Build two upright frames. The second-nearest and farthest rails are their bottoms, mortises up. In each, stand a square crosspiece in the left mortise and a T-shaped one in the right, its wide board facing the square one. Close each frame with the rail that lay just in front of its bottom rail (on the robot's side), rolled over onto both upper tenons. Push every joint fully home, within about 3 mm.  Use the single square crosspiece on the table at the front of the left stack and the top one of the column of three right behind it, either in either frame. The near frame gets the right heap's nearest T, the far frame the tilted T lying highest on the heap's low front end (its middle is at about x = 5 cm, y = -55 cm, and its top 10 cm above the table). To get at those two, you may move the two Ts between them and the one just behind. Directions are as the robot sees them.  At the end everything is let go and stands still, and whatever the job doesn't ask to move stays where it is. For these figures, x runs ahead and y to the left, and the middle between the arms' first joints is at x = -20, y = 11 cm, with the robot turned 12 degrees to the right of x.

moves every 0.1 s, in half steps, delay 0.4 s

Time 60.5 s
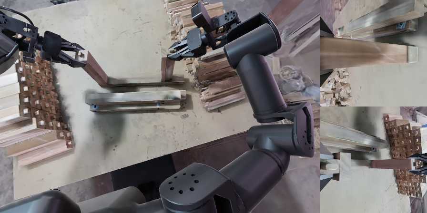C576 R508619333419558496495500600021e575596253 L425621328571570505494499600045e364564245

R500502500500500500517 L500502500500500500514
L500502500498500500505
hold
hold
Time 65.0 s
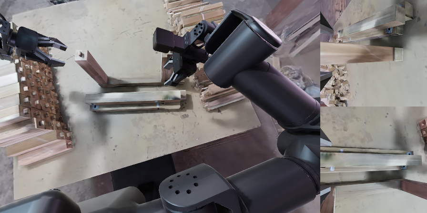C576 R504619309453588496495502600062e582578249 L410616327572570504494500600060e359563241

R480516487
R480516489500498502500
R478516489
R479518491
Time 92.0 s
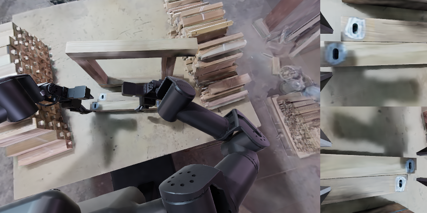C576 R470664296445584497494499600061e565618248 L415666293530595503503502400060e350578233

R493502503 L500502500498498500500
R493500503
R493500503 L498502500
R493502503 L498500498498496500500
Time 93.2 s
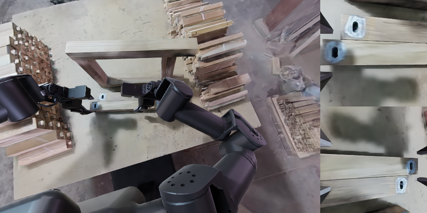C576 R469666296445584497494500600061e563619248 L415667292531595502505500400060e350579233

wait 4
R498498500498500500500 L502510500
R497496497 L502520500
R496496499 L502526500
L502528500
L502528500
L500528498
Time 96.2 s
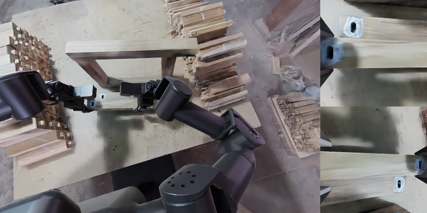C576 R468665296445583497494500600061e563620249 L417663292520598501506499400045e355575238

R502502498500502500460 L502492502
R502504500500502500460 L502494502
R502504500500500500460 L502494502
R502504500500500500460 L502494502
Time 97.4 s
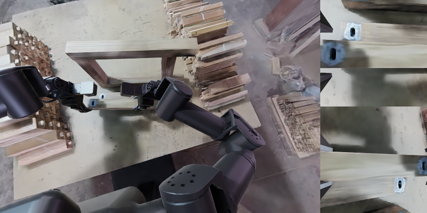C576 R468666296444583497494500600045e563620248 L418657293517599501506500400063e356571239

R496496499499500494490 L484494499
R494494501501500494490 L482492498
R492494500501500494490 L486492499
R492494500501498494490 L486492497
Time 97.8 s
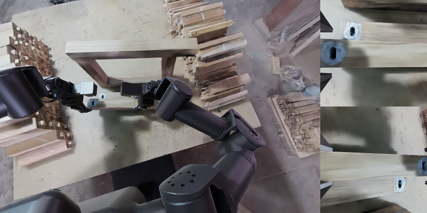C576 R468666296445583497494500600045e563620248 L418658293517599501506500400063e356571239

R493494503 L488492497
R495494503501500496490 L490494498
R496496501501500494490 L492494498
R494496501 L492496498
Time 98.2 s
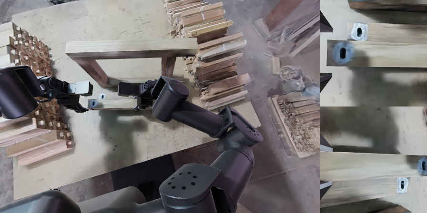C576 R468665296449586497495501600045e561619251 L414657293517599501506500400063e354570237

R494496501500500498490 L492496498
R496496501 L492496498
R495496503502500498490 L494496499
R498498502503498497490 L496496499
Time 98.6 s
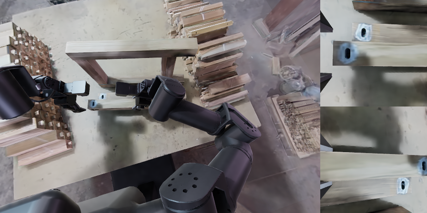C576 R467665296452588497494501600045e560618254 L412655293517599501506500400063e353569236

R496496501 L497496497
R496496501 L497496497
R498498502500500498490 L496498499
L496498499
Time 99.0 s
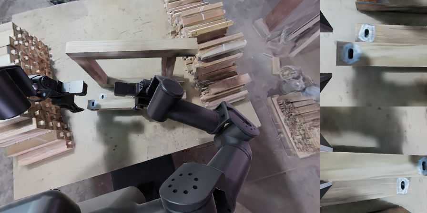C576 R467665296454589497494501600045e559618255 L410655293517599501506500400063e352569235

R498498502501500496490 L496496499
L496496499
L496496499
L497498497
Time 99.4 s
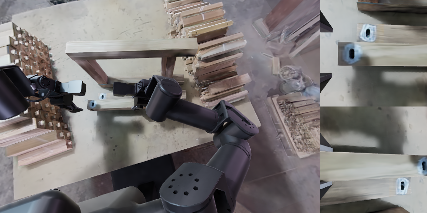C576 R467664296454589497494500600045e558618256 L410654292517599501506500400063e351568234

R500500500499500496490 L497498497
L498498498
R498498502 L496496499
hold
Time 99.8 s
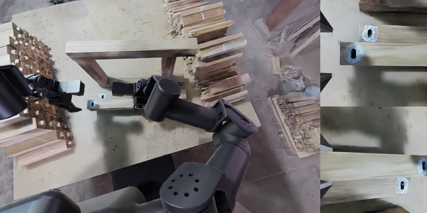C576 R466664296455589497494500600045e558618257 L409654292517599501506500400063e351568233

hold
hold
hold
hold
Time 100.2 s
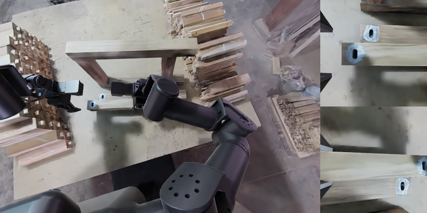C576 R466664296457590497494500600045e557617258 L408653292517599501506500400063e350568233

hold
R499498494516500501490 L499498487500500500486
R501494488532500503490 L497496477500500498486
R503494478536498504490 L496496472500498498491
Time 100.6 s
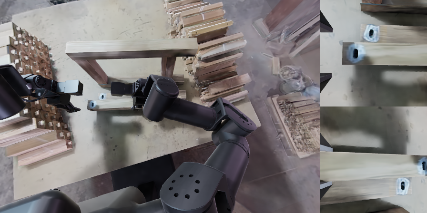C576 R466664296457590497494500600045e557617258 L408653292517599501506500400063e350568233

R503496476536498506490 L496496472500498498500
R503500476536498506490 L496494471501500496500
R504504474534500503490 L496494472
R504510474534500501490 L496494472499500496500
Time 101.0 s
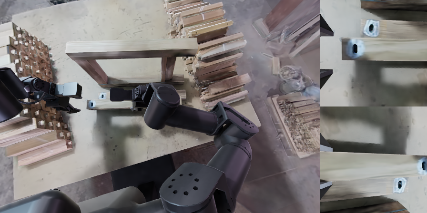C576 R466663296456589511494485599045e560618254 L407653289518598501505500400051e348567231

R500512471534498501490 L496494471
R502516472534498501490 L496494471501500496500
R502518472533498501490e519504451 L496496472
R502524472533498501490e515506450 L496496472499500496500
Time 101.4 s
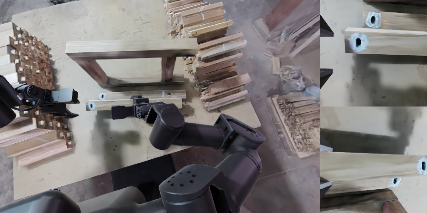C576 R466662294453581536496458591045e565619245 L407652284520598502506500400051e345567226

R502528474534498501490 L496496471
R502528474533498501490 L496494471501500496500
R503528478531500501490 L496494471
R501526484522500501490 L496496472501500496500
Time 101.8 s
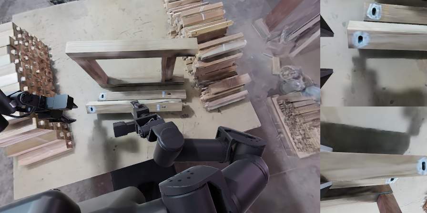C576 R467663291452567556496434575045e569619238 L406651278522597502505500400051e342567221

R501524488516498501490 L496496472
R501518494518500502490 L494496472498500498500
R501518496518500500490 L494494472500500498500
R502510492510500500514 L494496472501500496500
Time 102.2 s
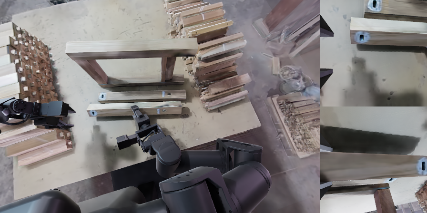C576 R467668287451552570497418558045e570621231 L405650272525597502505501400051e339567215

R504500493504500501512 L496496472
R504496491500500500511 L494496472501500496500
R506500489 L494496472
R512498482 L492496472499500496500
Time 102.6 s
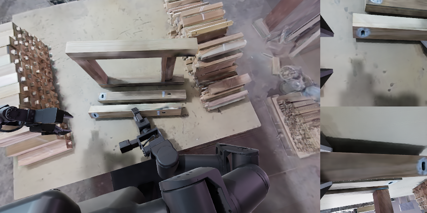C576 R467671287450543575497412548045e569622228 L404649266527596502505500400051e336568209

R518496475 L492496472
R519494471 L491498474501500496500
R519494471 L491498474
R520494474498500498500 L490498473501498496500
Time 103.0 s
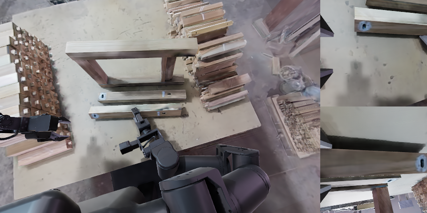C576 R467670286450542576498412547056e570622227 L403648261529596502505501400051e334569202

R524496475497500493500 L490498473
R527496481494498489484 L490498473499498496500
R528498484491498486484 L490498473
R530496492492498482489e514480503 L485500476501498496500
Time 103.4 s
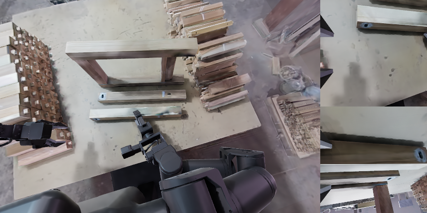C576 R470667282450541576498411546056e573619226 L401647255531595502505501400051e332570194

R531498497492498480500 L487500475
R533500499490498479500 L485500474501498496500
R531498501490498479500 L485500476
R530496504492498480500 L482502478499496496479
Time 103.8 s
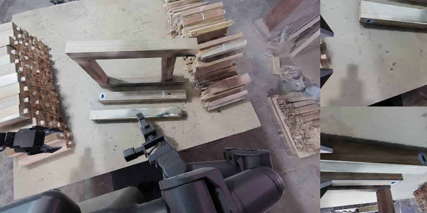C576 R475665279453548574490414549042e575615227 L398647250534594502505501400051e332573184

R530498503492498480500 L484502478499496496479
R532496503492498480500 L480504479501496496486
R530498503492500482500 L480504477
R532498503492500482500e508486502 L480504477499498496500
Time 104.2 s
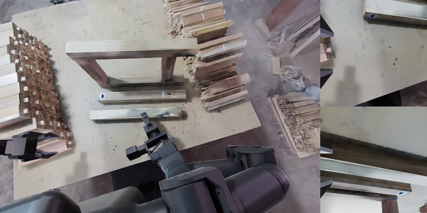C576 R480665279459557571479418554041e577612229 L395647245535593503506501400051e332575175

R530498503492500482500e508486500 L482504480499498496500
R534500501492500482500 L477506483498494498500
R532500503491500484500 L475506482500494498500
R531496507493502486489 L475506484501496496500
